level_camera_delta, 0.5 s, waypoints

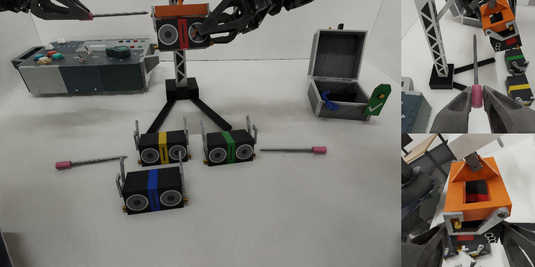R 3 119 440, -90 31 -30, -12 50 86, 54. L -214 88 473, 89 43 16, 15 6 -99, 11. Camera 315, -1 61 79, 100 2 0

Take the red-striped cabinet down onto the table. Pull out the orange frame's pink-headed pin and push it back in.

R502491489500499501459 L500500500500500500492
